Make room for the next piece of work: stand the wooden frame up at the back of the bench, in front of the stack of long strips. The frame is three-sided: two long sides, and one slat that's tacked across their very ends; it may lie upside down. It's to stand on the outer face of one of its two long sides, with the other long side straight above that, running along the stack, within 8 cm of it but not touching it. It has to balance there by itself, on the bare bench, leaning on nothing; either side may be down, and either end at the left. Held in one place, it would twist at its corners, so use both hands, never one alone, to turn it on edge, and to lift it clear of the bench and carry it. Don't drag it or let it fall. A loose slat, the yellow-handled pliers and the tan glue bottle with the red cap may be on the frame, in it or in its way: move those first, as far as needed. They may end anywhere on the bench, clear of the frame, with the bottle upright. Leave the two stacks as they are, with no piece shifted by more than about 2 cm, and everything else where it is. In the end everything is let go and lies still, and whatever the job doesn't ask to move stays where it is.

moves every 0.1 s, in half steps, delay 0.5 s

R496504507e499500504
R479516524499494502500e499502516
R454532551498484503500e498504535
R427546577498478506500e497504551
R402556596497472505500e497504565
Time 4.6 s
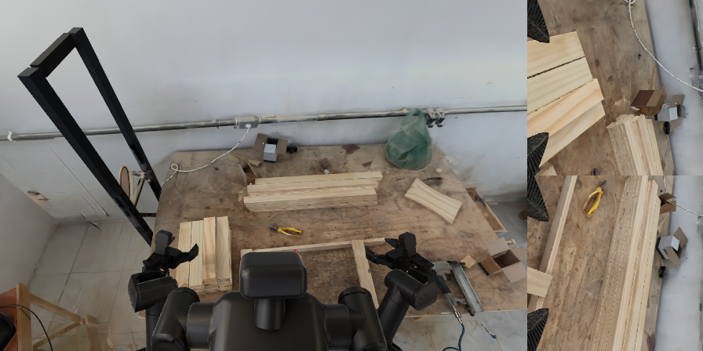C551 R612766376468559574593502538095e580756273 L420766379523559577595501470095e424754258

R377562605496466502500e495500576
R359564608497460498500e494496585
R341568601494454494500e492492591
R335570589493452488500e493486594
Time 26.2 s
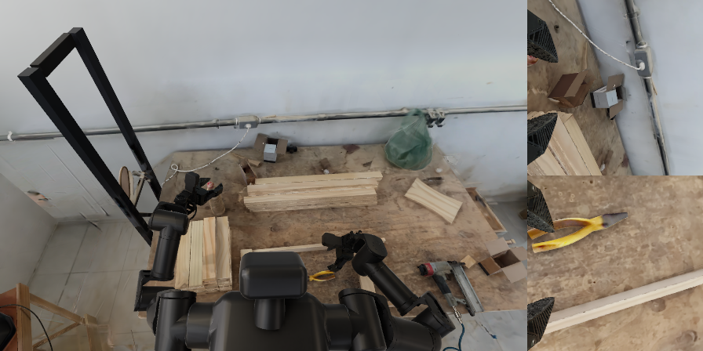C551 R573806374470595512520494598076e617730287 L445751445540541582589502455060e411745314

R609534390494592516500e405538441
R590536380491580513500e418526450
R559532393491560511500e436516462
R531520432496536507500e459508478
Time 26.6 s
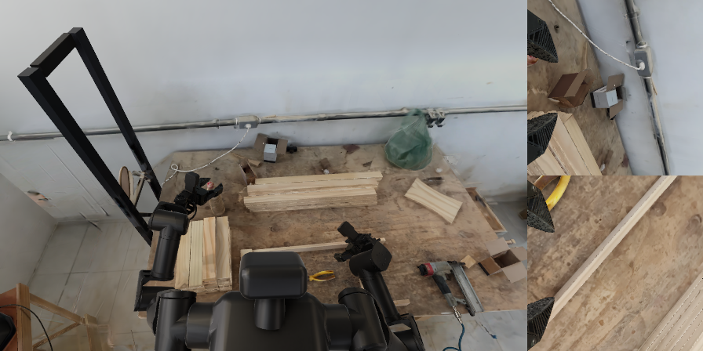C551 R592801382480590538575489565076e600746277 L445751445540541582589502455060e411745314

R509510472498514503500e481504489
R500504493
hold
hold
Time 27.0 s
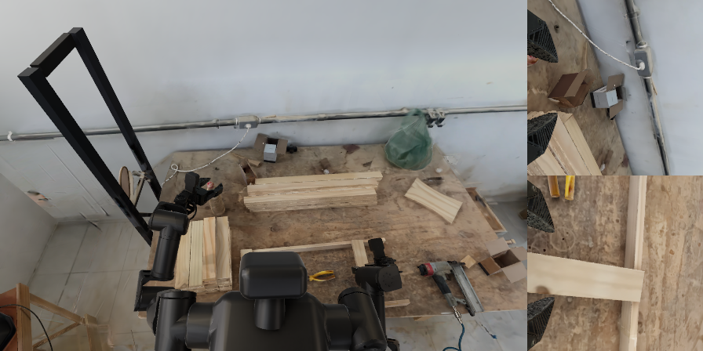C551 R613806361497591542599498511076e583753267 L445751445540541582589502455060e411745314

hold
R498508503
R499514504
R499516504
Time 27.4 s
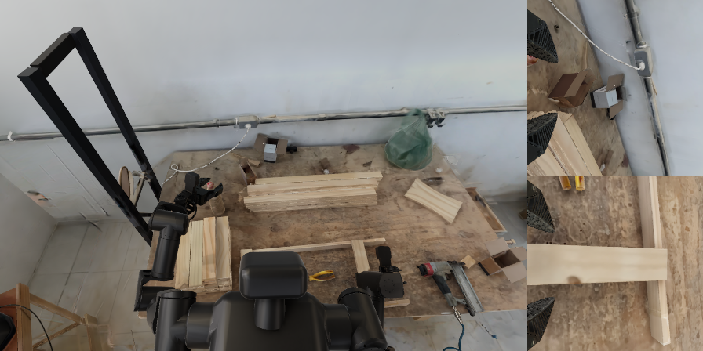C551 R616808355500592540600500500076e579754265 L445751445540541582589502455060e411745314

R499514504
R499512504
R499510504
R499508504
R499508504
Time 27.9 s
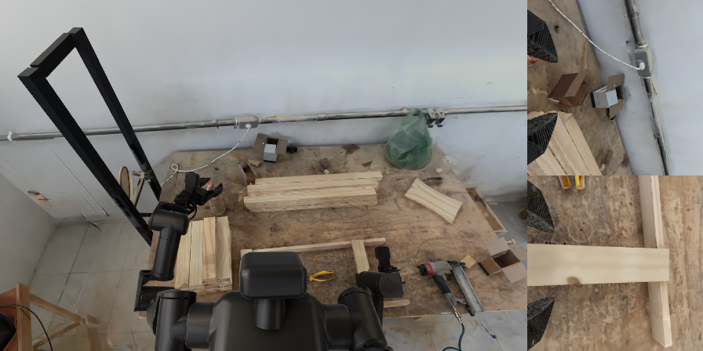C551 R616810355500592540600500500076e578755265 L445751445540541582589502455060e411745314

R499508504
R501510503e507498497
R501510503e509498497
R503510499
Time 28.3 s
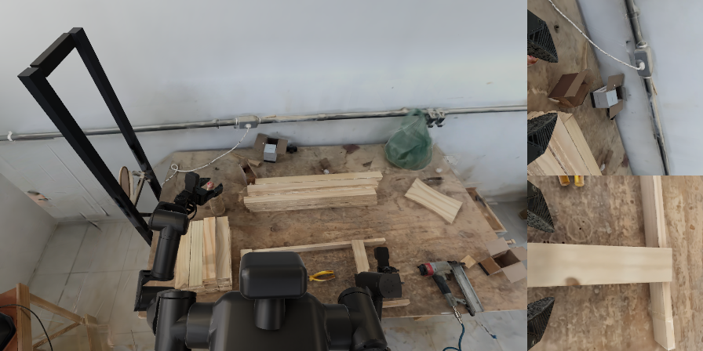C551 R616812356500592540600500500076e576755266 L445751445540541582589502455060e411745314

R500510500
R499510502
R499510502
R498510503
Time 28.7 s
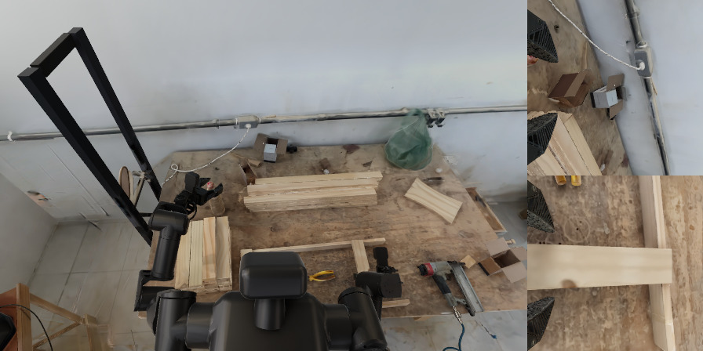C551 R616814357500591541600500500076e576755266 L445751445540541582589502455060e411745314

R499508504
R499504502e511496498
Re512496496
R504498498
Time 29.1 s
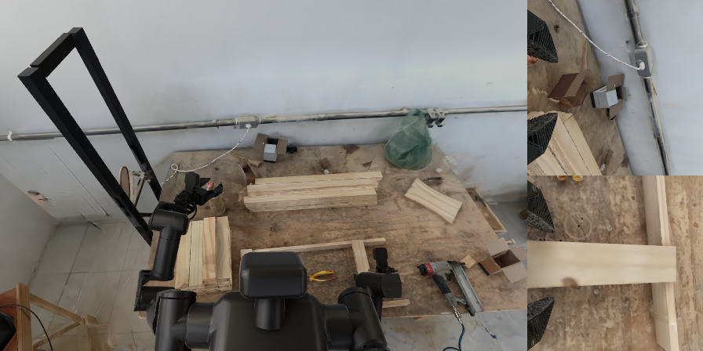C551 R616816356500592540600500500076e576755266 L445751445540541582589502455060e411745314

hold
hold
R500500500499500502460
R500500500499500502460
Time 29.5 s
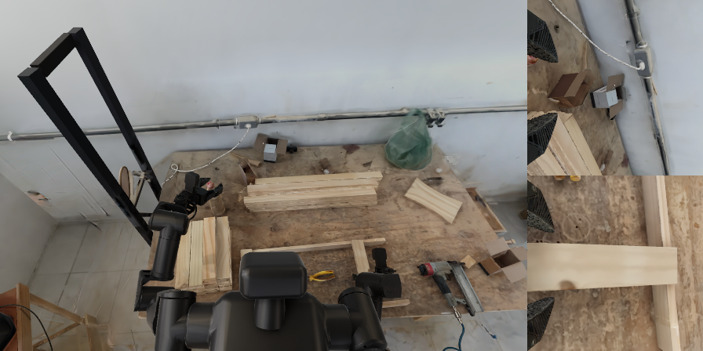C551 R616817357500592540600501499076e576755266 L445751445540541582589502455060e411745314

R499500502500500500460
R499500502500500500460
R499500502502500501460
R499500502502500501460
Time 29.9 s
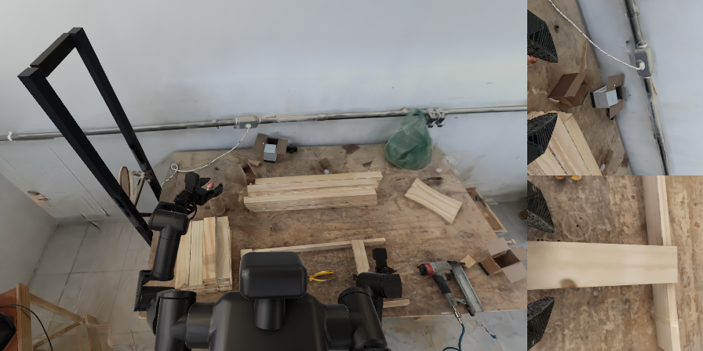C551 R616817357500592540600500499073e577755266 L445751445540541582589502455060e411745314

R500480500
R503458499
R522432514501502498490
R536420522499506497490
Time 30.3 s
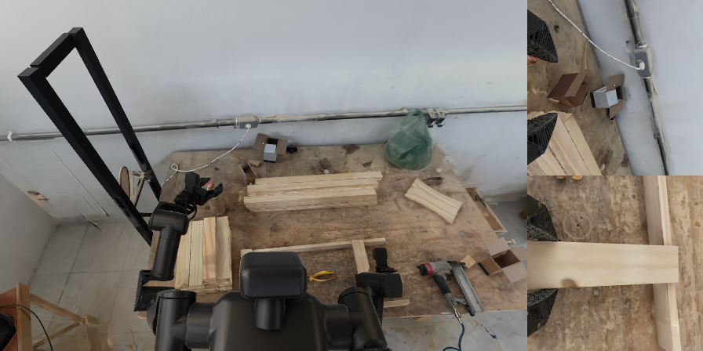C551 R616817357500592540600500500054e578755266 L445751445540541582589502455060e411745314

R541426529502506497490
R538440530503504495490
R522470517
R505492511
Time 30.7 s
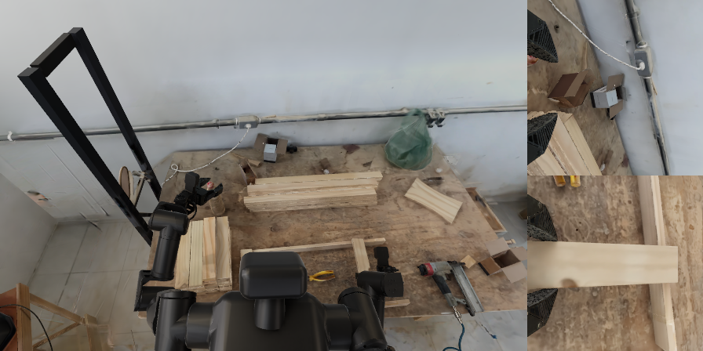C551 R616812357498592540600503498054e581754267 L445751445540541582589502455060e411745314

hold
hold
hold
R511500505e501500506
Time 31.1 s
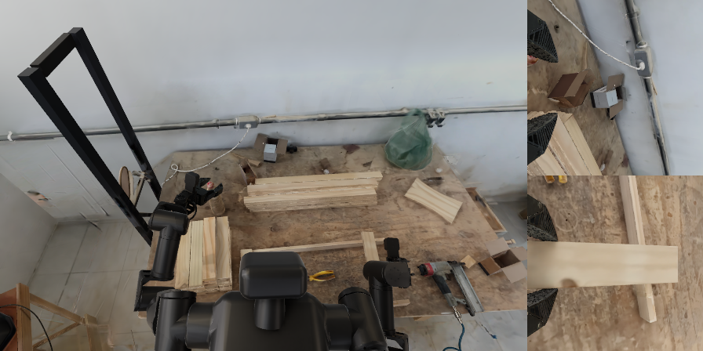C551 R623800360502592540600501494054e590751272 L445751445540541582589502455060e411745314

R540506512501508496490e499502519
R578514520503522492490e496506538
R604520528504530491490e493508558
R617528530503534492490e491506571
R614536530503538495490e491502583
R601546529504540501490e489498589
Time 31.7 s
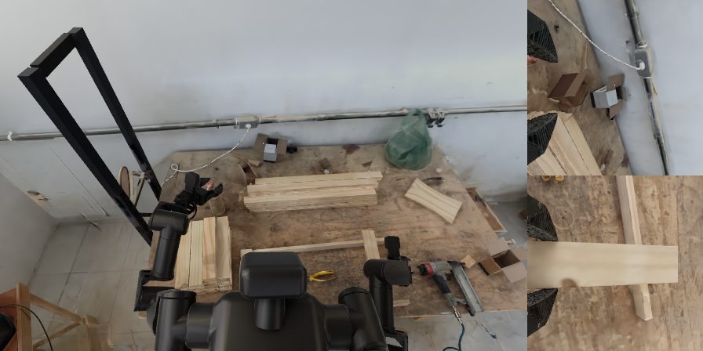C551 R625800361503592540600500493054e590752274 L445751445540541582589502455060e411745314

R578554530504538505490e488492590
R551558532504534508490e488488586
R526556537505530511490e487484578
R506552535505524511490e490484565
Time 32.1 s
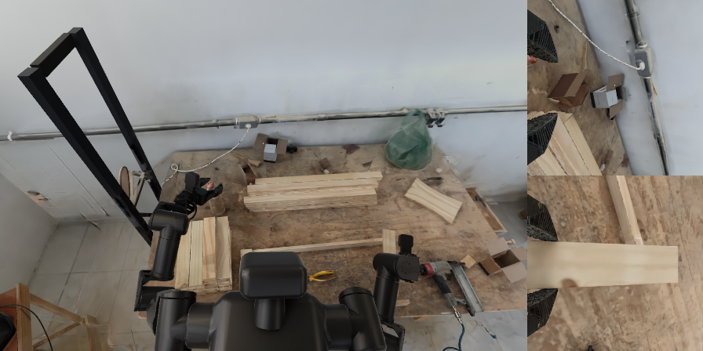C551 R646806366518591538596493473054e589753285 L445751445540541582589502455060e411745314

R492540533503516509490e493486550
R490524522502510508490e496490531
R495508511502504504490e497494515
R501500506
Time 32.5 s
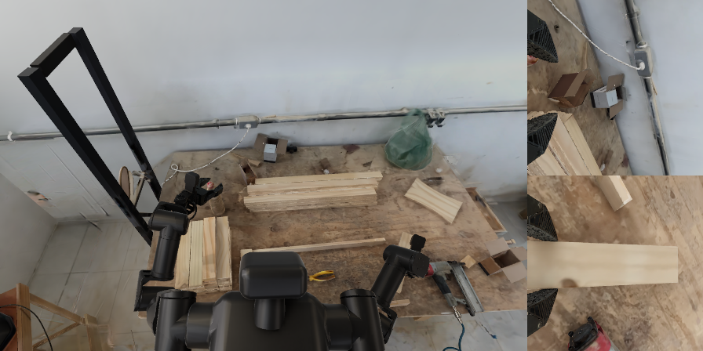C551 R662817370526591534586494449054e587751301 L445751445540541582589502455060e411745314

hold
hold
hold
hold
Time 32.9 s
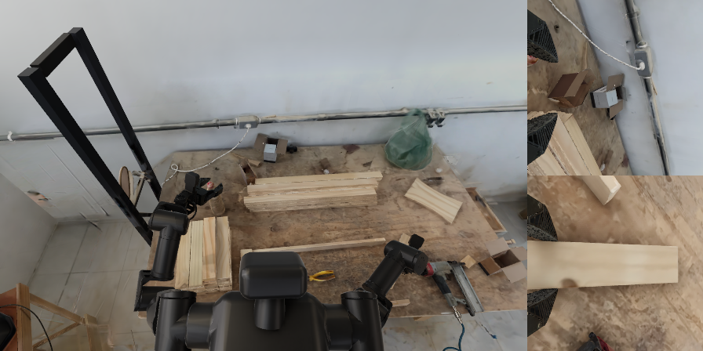C551 R661825375524592532580500441054e585749310 L445751445540541582589502455060e411745314

R501504498
R501508498
R498510499
R498510499
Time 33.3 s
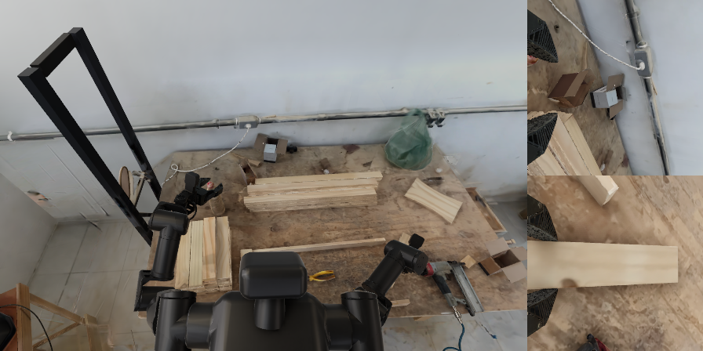C551 R661825376524591533580500441054e585749310 L445751445540541582589502455060e411745314

R499510502
R499510502
R497506501
hold
hold
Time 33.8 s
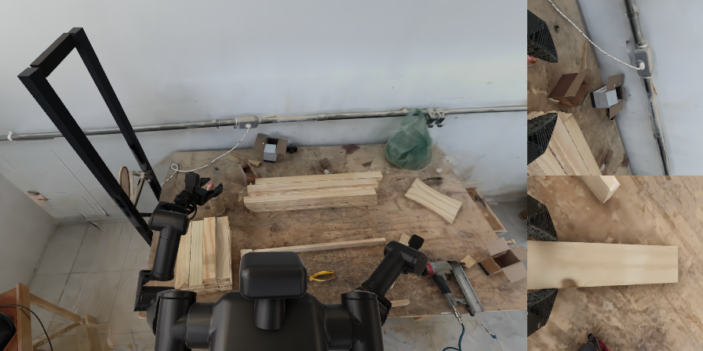C551 R661826375524591533580500440054e585749310 L445751445540541582589502455060e411745314

hold
R500500500500500500514
R500500500500500500514
R500500500500500500512
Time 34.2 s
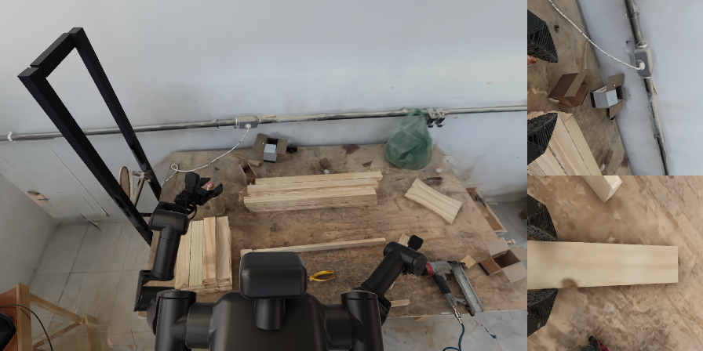C551 R661827375524591533580500440054e585749311 L445751445540541582589502455060e411745314

R500500500500500500506
hold
hold
hold
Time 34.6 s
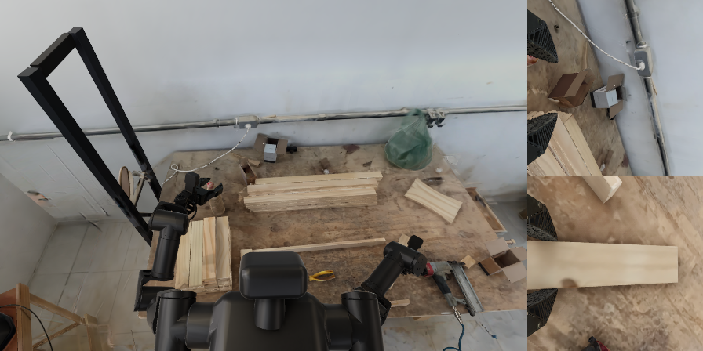C551 R661827375524591533580500440058e585749311 L445751445540541582589502455060e411745314

hold
R500484500
R500468500
R499448502498498499500
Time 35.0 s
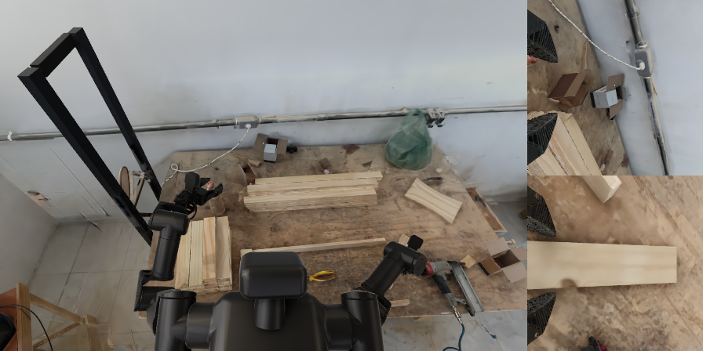C551 R661827375524591533580500440067e585749311 L445751445540541582589502455060e411745314

R497438501497496498500
R498442503498492496500
R497454501498492496500
R499478494
R502494497
R501502496
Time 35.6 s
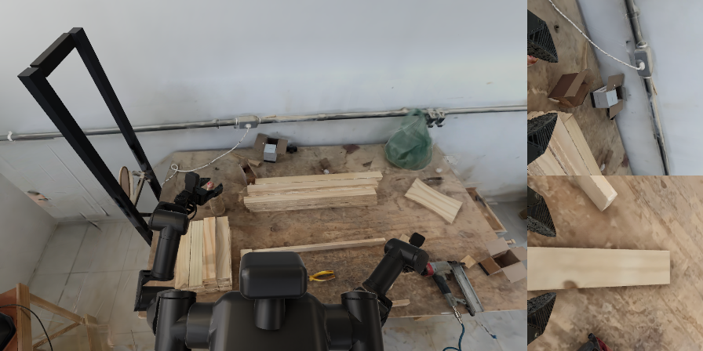C551 R660820376523592533581501441067e586748310 L445751445540541582589502455060e411745314

hold
hold
R503496507499496497500e500500500
R502482533503488492500e505496503
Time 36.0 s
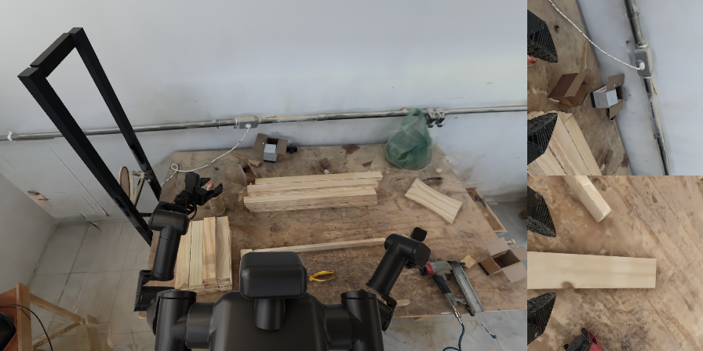C551 R659813376523592533583499444067e588748308 L445751445540541582589502455060e411745314

R503464567506474487500e510492507
R499448598508462481500e516486513
R491434621508452474500e522482517
R471426637507440471500e524478518
R450428640504430472500e528474519
R429436633499424468500e530472520
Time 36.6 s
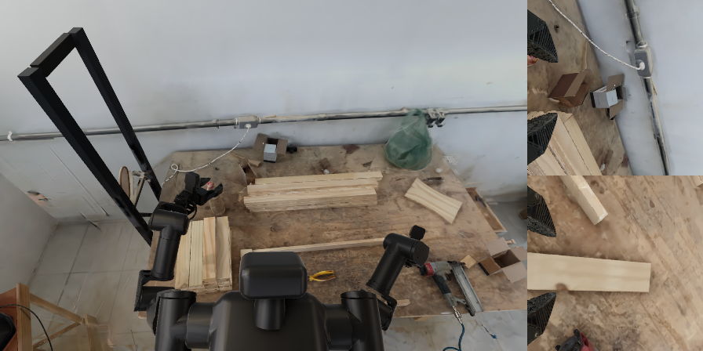C551 R659811381524590535586497449067e589748309 L445751445540541582589502455060e411745314

R411450616493420467500e531470518
R396472592484418466500e532468517
R394498559478416464500e533466515
R397522525473416465500e532468509
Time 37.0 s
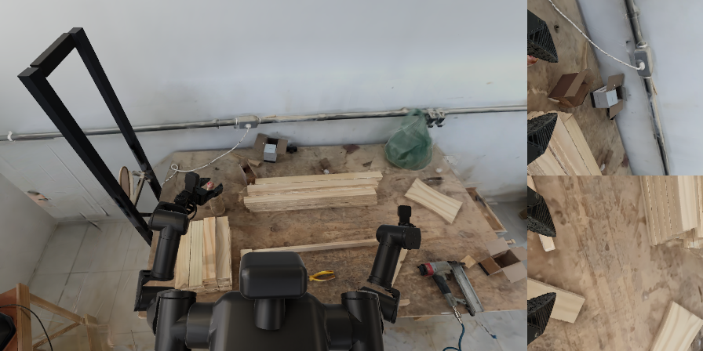C551 R655798406523584550597482485067e593744311 L445751445540541582589502455060e411745314

R412546487464422467500e532468507
R435560457459428468500e530468506
R461568436458434470500e529470503
R485568418458442470500e529472500
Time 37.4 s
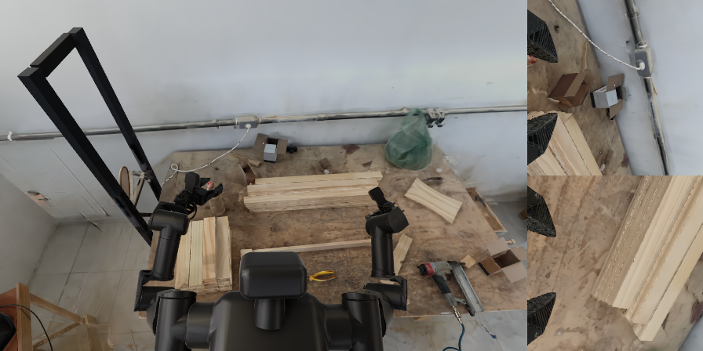C551 R634790428510583555583462542067e599739315 L445751445540541582589502455060e411745314

R506562408458450472500e526476498
R518552411461458476500e521478497
R528540422467468481500e517482499
R525526440477478484500e513486499
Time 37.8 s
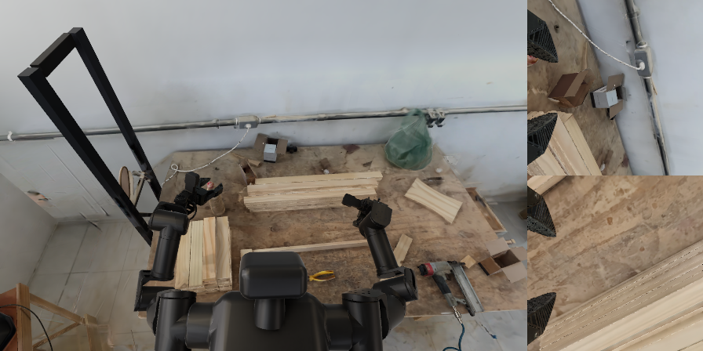C551 R616800424503594535536466587067e605733316 L445751445540541582589502455060e411745314

R522512464485488490500e508490498
R511502488493496496500e503496502
R506496502
R503498502
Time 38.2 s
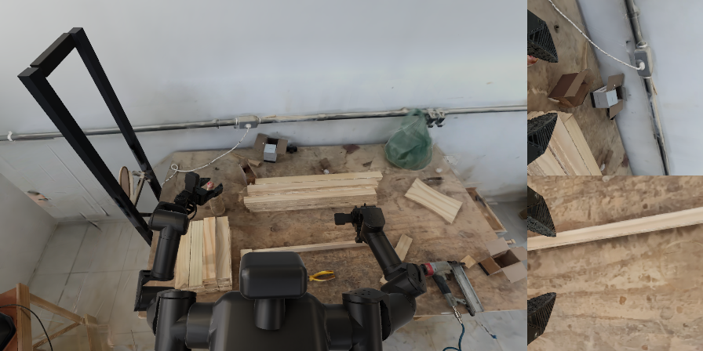C551 R615813406512599509499491600067e609728316 L445751445540541582589502455060e411745314

hold
hold
L511510498499504502500e502500501
L545538489495514504500e508504503
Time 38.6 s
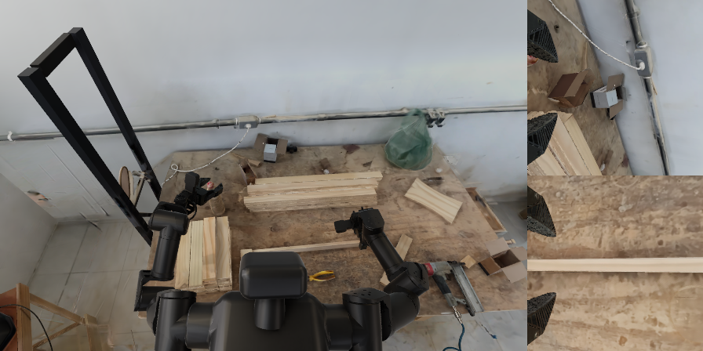C551 R618816399517599501491500600067e611727316 L445751445540541582589502455060e411745314

L593574476489526509500e519508508
L633610456483538518500e531510511
L662630433480550523500e539512514
L673644406476556525500e542512513
L672650379474562528500e544512513
L654646360476564532500e545512511
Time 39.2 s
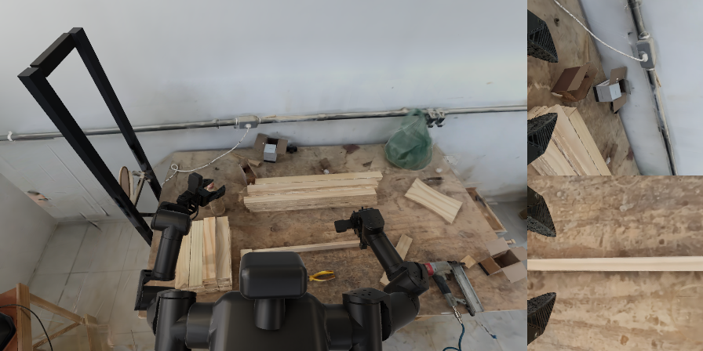C551 R618816399517598501491500600067e611727316 L451756443544543578586503449060e412746314

L628636352478562533500e542510509
L599618355479556532500e539508507
L568596372483548529500e534506506
L545570400487538523500e527504506
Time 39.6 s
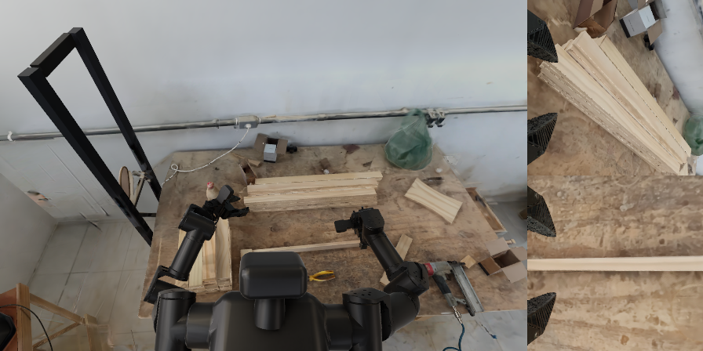C551 R618816399517598501491500600067e611727316 L481782428559562552562507422060e419748316

L523542441493522514500e517502504
L510516478498508506500e508500503
L503502495
hold
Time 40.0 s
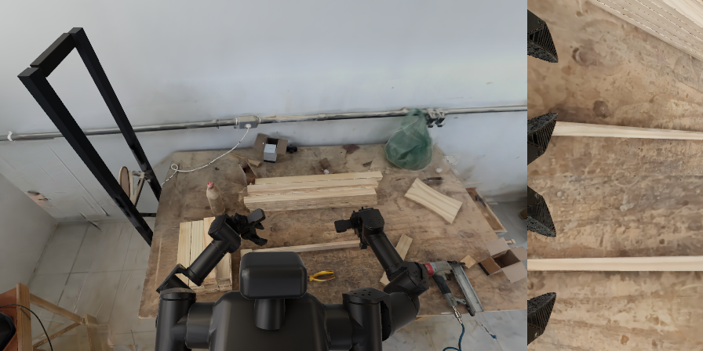C551 R618816399517598501491500600067e611727316 L504808399556581516523503403060e426750318

hold
hold
R500506500500500500479 L500506500500500500486
R500512500500498500479 L501512498500500500486
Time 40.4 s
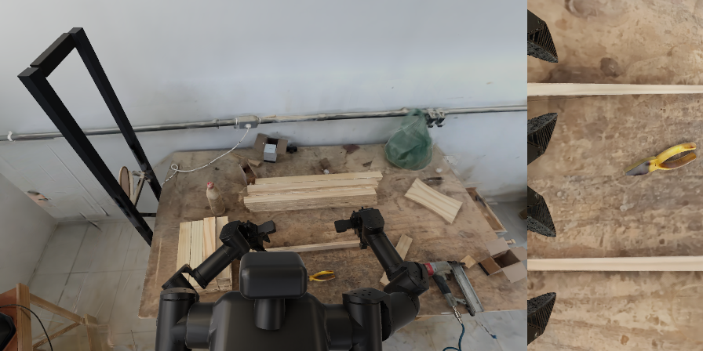C551 R618816399517598501491500600067e611727316 L509816389550586505509500400060e429750318

R497516501500498500483 L501516498497500501489
R497514501500500500494 L502518497
R496512499 L502516497
R497510501 L501512498
R497510501 L501510496
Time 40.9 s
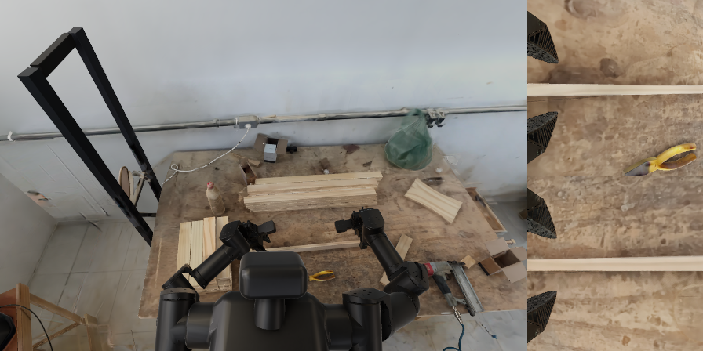C551 R619816399518598501491500600058e610727316 L509816389550586506510501400054e429751318

R497510501 L501510496e491496503
R496510502 L502512494e492496504
R497510501 L494514501
R497510501 L496514499
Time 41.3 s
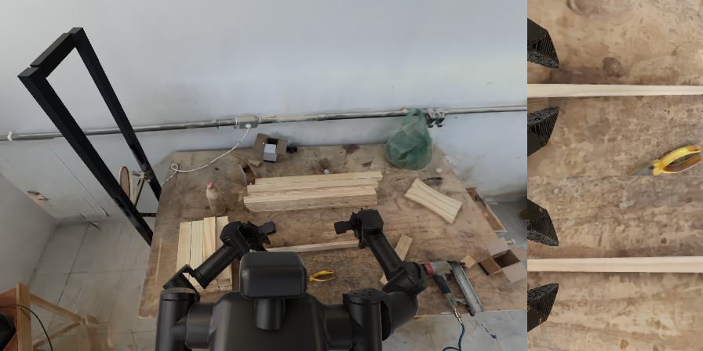C551 R619819399518598501491500600047e610728316 L509818389550587505510500400047e430751318

R497510501 L498512499
R497510501 L499512497
R497510501 L501514496
R497512501 L502514494
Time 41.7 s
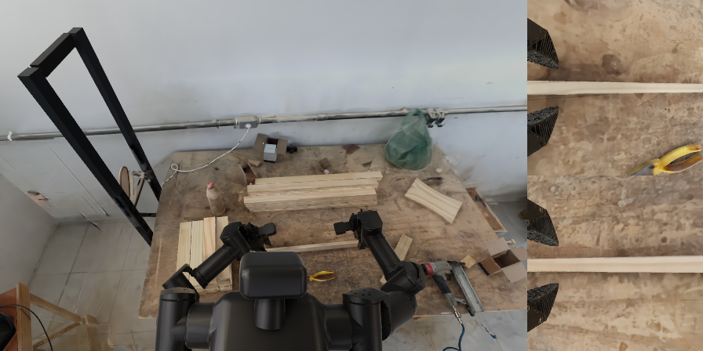C551 R619820399518598501491501600047e609728317 L509820389550586504509500400047e429750319

R497508501 L502512494
R496504499 L502508494
R496502502 L503504495e493496503
R496502502 L503504495e493496503
